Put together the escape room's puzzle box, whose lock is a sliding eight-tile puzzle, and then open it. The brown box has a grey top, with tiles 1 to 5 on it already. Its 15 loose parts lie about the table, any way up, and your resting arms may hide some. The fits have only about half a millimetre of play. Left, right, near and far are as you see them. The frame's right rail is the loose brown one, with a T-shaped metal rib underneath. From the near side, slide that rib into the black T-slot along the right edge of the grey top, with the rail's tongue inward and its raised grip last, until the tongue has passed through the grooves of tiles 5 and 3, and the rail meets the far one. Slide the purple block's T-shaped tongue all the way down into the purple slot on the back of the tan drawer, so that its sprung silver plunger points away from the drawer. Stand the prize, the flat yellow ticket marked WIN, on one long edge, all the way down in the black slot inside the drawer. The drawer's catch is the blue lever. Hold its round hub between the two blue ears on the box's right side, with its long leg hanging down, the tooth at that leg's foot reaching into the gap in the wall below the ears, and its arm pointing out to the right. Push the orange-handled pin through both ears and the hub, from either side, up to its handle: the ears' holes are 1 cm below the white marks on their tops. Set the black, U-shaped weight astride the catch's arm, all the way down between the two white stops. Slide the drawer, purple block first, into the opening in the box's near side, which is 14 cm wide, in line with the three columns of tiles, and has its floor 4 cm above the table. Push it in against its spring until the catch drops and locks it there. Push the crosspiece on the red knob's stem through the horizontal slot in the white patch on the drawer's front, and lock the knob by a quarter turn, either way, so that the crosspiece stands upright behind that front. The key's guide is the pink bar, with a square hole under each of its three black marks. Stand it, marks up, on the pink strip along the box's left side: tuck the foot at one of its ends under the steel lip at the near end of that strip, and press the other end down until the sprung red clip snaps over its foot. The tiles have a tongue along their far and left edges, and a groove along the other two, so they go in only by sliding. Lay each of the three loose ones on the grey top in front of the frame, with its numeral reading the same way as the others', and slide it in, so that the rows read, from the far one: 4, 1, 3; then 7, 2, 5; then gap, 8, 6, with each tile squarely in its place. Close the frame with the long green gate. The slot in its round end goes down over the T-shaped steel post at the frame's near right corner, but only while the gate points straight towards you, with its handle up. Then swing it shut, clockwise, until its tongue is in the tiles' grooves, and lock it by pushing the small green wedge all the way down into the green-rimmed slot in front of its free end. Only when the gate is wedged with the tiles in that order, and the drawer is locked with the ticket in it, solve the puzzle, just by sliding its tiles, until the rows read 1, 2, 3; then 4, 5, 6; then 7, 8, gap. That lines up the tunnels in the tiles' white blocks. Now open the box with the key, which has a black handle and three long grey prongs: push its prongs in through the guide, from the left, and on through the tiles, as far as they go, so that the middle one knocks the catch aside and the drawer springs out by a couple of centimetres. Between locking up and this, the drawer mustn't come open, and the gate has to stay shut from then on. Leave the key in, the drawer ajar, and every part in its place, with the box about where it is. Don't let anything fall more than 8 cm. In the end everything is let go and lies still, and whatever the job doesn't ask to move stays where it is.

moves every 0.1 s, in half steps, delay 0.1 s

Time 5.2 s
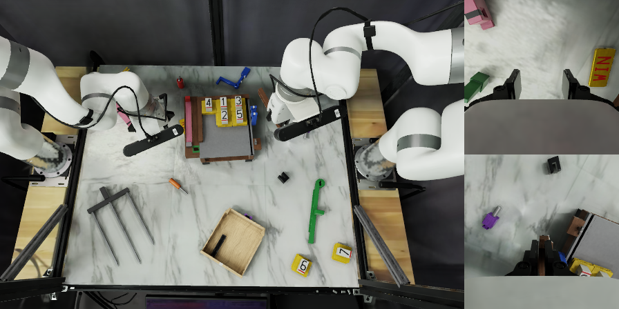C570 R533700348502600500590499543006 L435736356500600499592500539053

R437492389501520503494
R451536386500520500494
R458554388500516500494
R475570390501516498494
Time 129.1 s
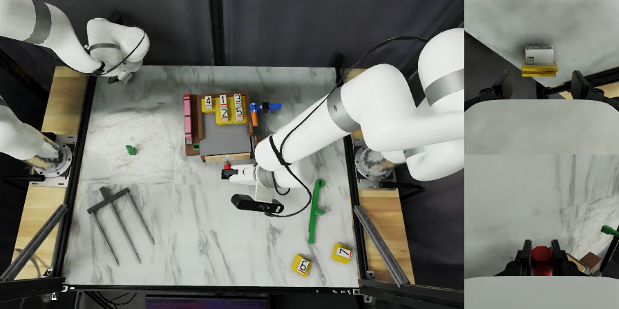C570 R493734318436575518577564506022 L399734414454583532443500418074

R502502494500498513490
R503502497500498506490
R503502497
hold
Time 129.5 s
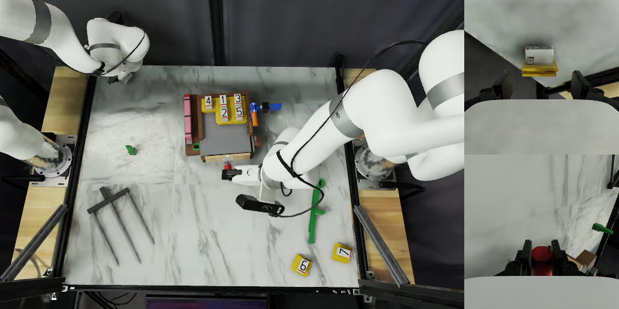C570 R493734318430569517570571506022 L399734414454583532443500418074

hold
R501502503500500500507
R504502506
R503502510
R501502509
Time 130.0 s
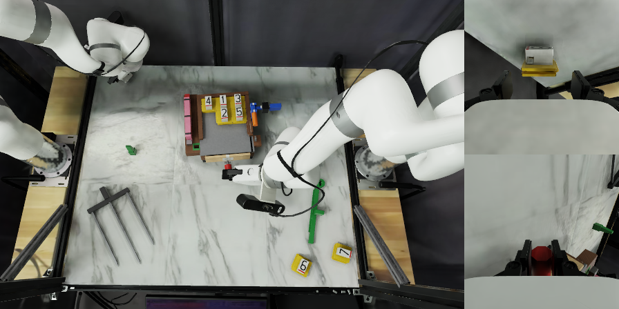C570 R493734319429569517570571506022 L399734414454583532443500418074

R499500508
R499500508
R499500508
R499500508
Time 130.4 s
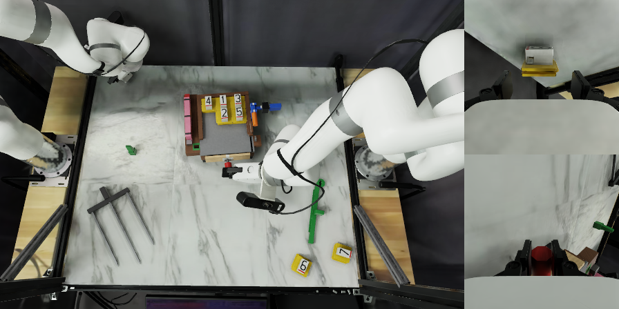C570 R493734320429569517570571506022 L399734414454583532443500418074

R500500506
R500500504
hold
hold
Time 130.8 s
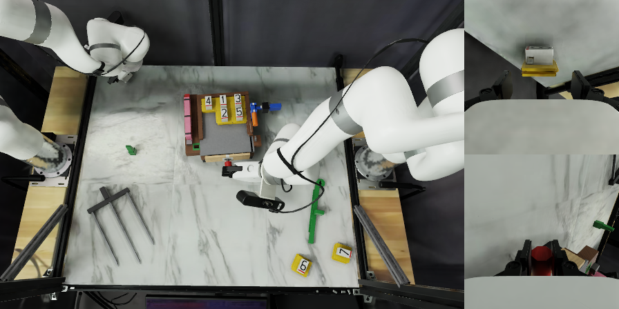C570 R493734321429569517570571506022 L399734414454583532443500418074

hold
hold
R500502506
R500502513
R499500515
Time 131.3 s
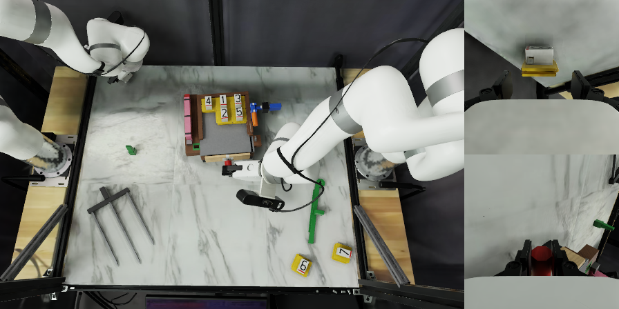C570 R493734322429569517570571506022 L399734414454583532443500418074

R498500510
R498500506
hold
hold
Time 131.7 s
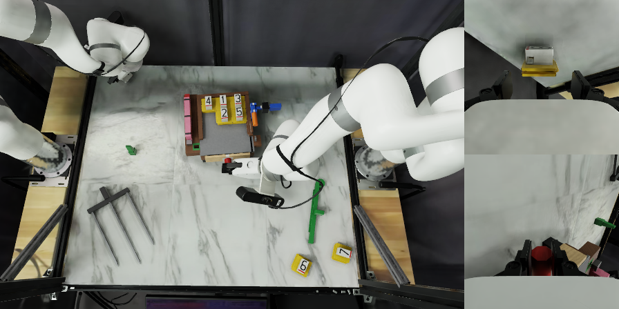C570 R493734323429569517570571506022 L399734414454583532443500418074

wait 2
R500500500500500494490
R502502501501500485490
R499500502502500484490
R499500502502500484490
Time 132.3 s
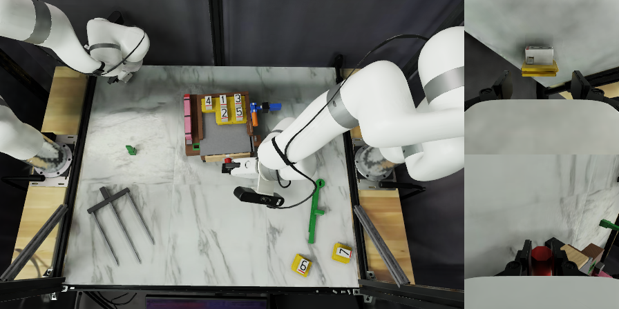C570 R493734324435574517575565507022 L399734414454583532443500418074

R499500502501502485490
R499500502501502485490
R500502500500500487490
R502502501500500487490
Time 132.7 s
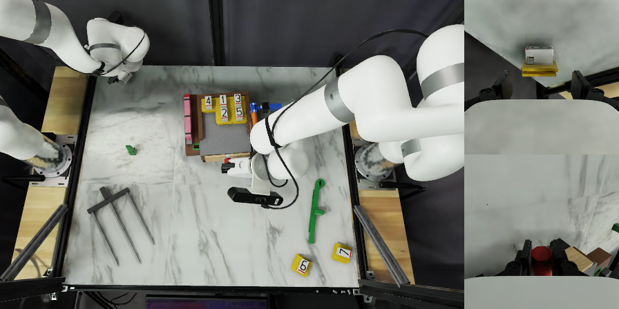C570 R493735324443580519582557507022 L399734414454583532443500418074

R502500501500500487490
R502500501500500487490
R502502501500500487490
R502502501500502489490
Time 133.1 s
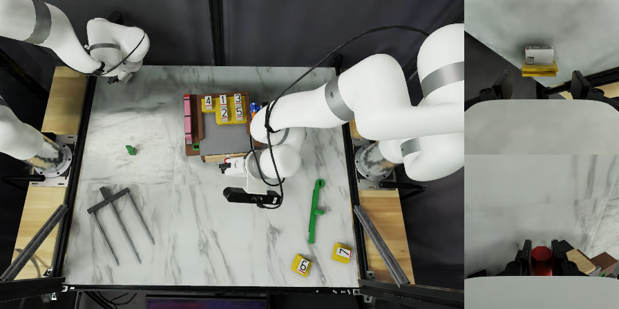C570 R493735324452586519588548508022 L399734414454583532443500418074

R502502501502502488490
R504500501503500486490
R503500499501500485490
R503500499501500485490
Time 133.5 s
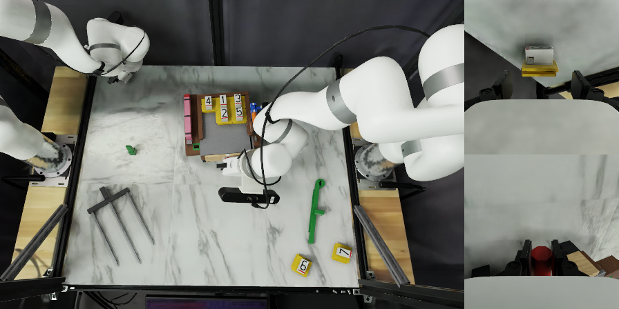C570 R494735324459589520591540508022 L399734414454583532443500418074

R501500496502500484490
R501500496503500482490
R501500496503500475490
R503500497502500471490
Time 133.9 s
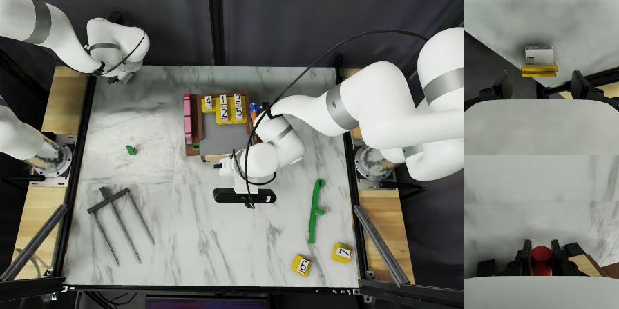C570 R494735324474594521596525508022 L399734414454583532443500418074

R501500496502500467490
R500500496502500460490
R497500497504500461490
R495500496504500461490
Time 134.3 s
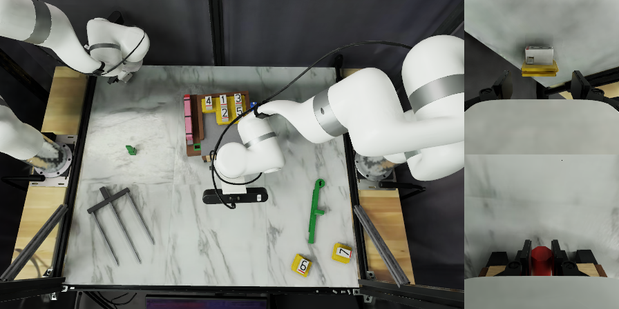C570 R496735324497597523600501508022 L399734414454583532443500418074

R495498496504500461490
R493498495503500463490
R493500495503500463490
R493500497503500463490
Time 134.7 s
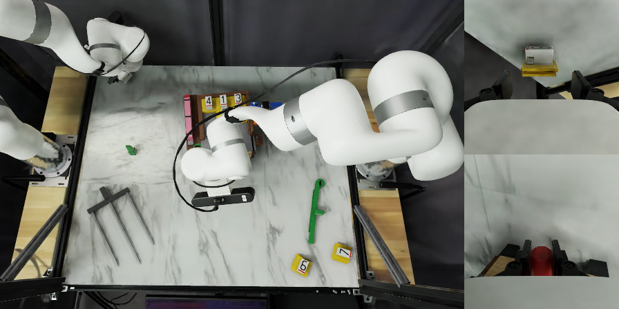C570 R497735324527593526595471508022 L399734414454583532443500418074

R491500497503500463490
R491500497503500465490
R491500497501500468490
R491500497502500471490
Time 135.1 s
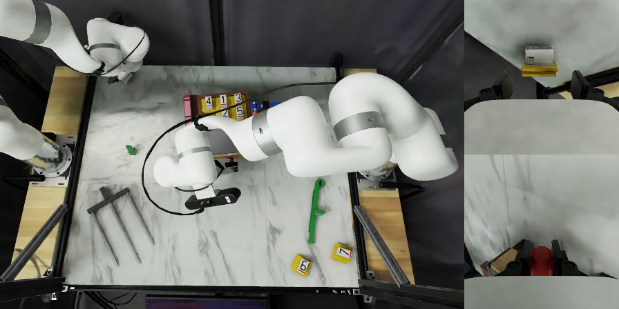C570 R498735324555578528580441507021 L399734414454583532443500418074

R491500497502500477490
R491500497502498484490
R491500497501498492490
R491502497
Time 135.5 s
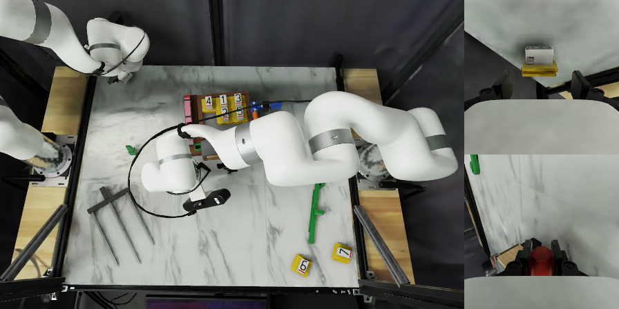C570 R498734324568567529569428506021 L399734414454583532443500418074

R494500498
R496500499
R496500499
R496500499
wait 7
R498500499500500500517
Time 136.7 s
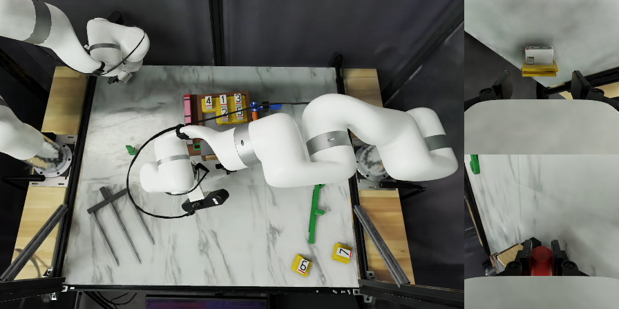C570 R498735324568567529569428506022 L399734414454583532443500418074

R498498499500500500517
R498498499500500500513
hold
hold
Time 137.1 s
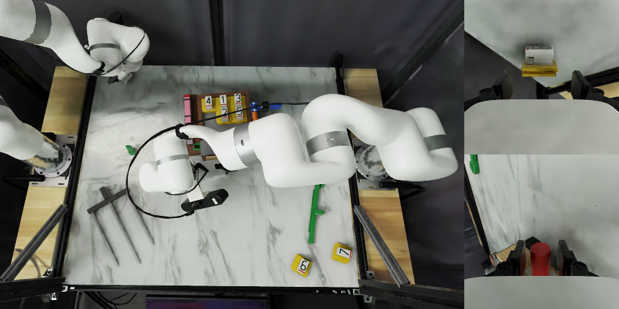C570 R497734324568567529569428506037 L399734414454583532443500418074

hold
L492514505
L485528511
L479536511
L479536511
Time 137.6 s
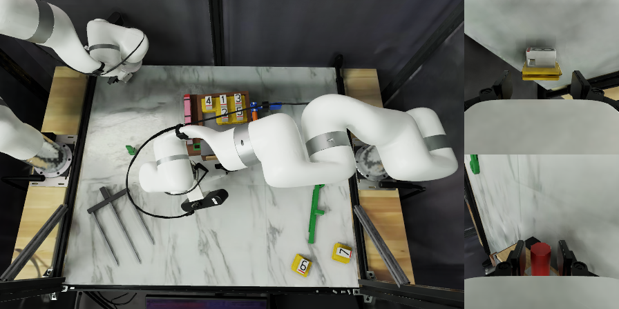C570 R497734324568567529569428506037 L397737416455583533443501418074

L483528506
L486518503
L493510502499500502460
L496506500499498502460
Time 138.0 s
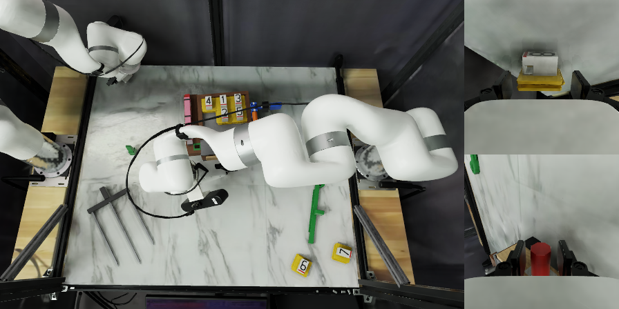C570 R497734324568567529569428506037 L394742418454583532443501418074

L500502500500500500460
L500500500500500500460
L498500499500500500460
L500500500500500500460
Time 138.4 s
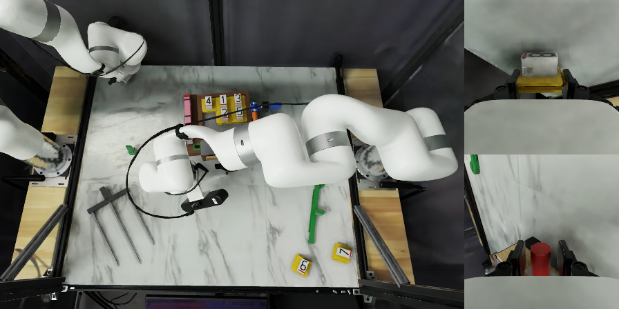C570 R497734324568567529569428506037 L394742418454583532443500418051

R500498483 L500482500
R501494468 L500466500
R493480461504490501500 L514448486494508498490
R487468461508480501500 L527438467488516498490
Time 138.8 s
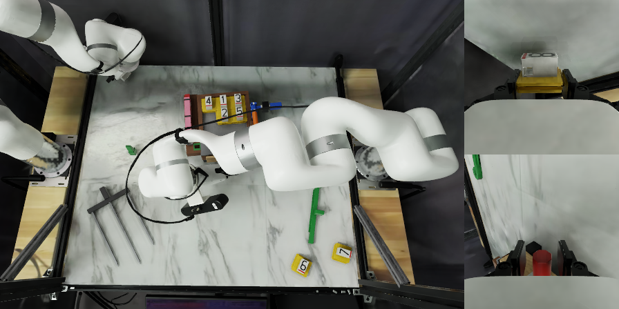C570 R497733320568567531569428506037 L394738417454583531442499418051

R476450472516464502500 L551432442481530495490
R467438492520450503500 L568434421472540496490
R466430494522446504500 L575434415470542495490
R467426496525448503500 L579432419469542493490
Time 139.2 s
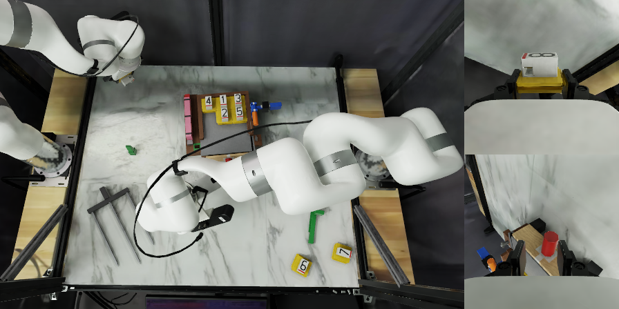C570 R492722317554562558566427517037 L404725403462589524425486436051

R467424496525448501500 L578432416469542493490
R467424496525448501500 L579432414469542493490
R467424496525446501500 L577432413469544493490
R469424497525446501500 L577432413469544493490
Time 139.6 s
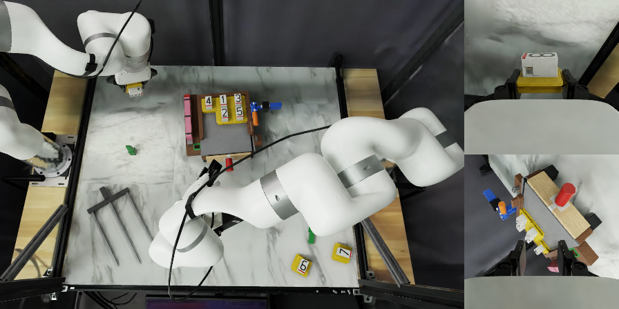C570 R484708317528550582560424526037 L418713386470595513410477464051

R472422496523448500500 L575432413469542493490
R472424496524448498500 L575434413469542493490
R472426496526448499500 L574434410469542493490
R475430493526446499500 L574434410469542493490
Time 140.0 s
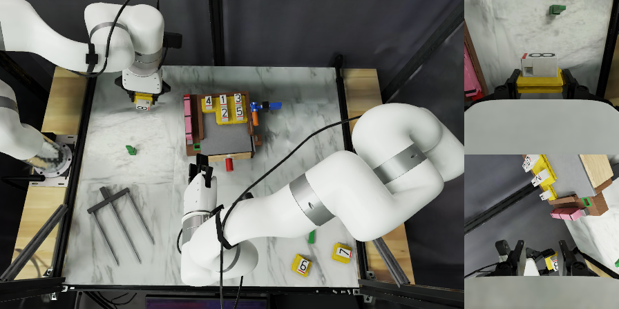C570 R476691316491534594548419533037 L432700366476597497403476501051

R478432492524446498500 L574432410469542493490
R479434492524448498500 L574432410469544493490
R482442497522454498500 L568438421470540493490
R485452501520462499500 L561446429474534495490
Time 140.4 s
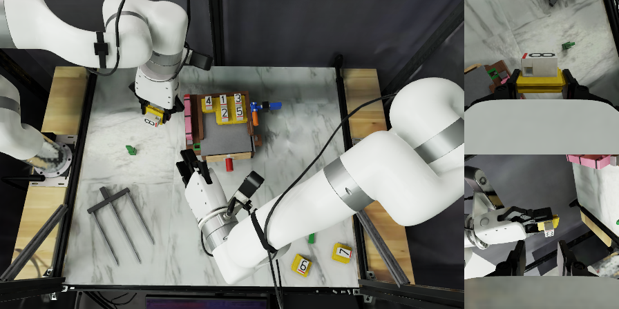C570 R468674313450514585533412534037 L448685344476595478410487541051

R484472515511476500500 L547460447481526495490
R481488527505488498500 L537470463487518495490
R481496527 L524480475493512497490
R486500520 L517486483494508498490
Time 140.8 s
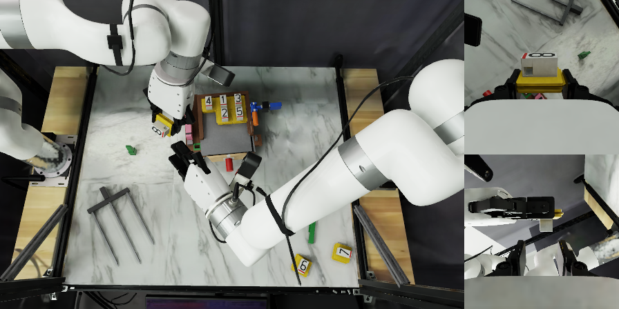C570 R464668316436508577527409532037 L456677334474592470418496558051

R492502510 L507492492
R498502506 L503498499
hold
hold
